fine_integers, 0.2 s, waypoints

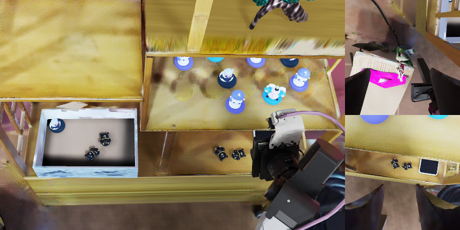R 226 -301 300, 84 10 -54, 15 -99 4, 46. L 280 391 308, 45 -4 -89, -3 -100 3, 87. Camera -110 -6 1166, 43 -10 -90, -3 -100 9
22634,-30067,29963,-27127,-2370,-14969,4571,27977,39068,30795,30231,-302,7246,8700

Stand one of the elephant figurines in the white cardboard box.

24592,-31162,33780,-27818,-1260,-14424,4560,27987,39064,30821,30231,-306,7266,8700
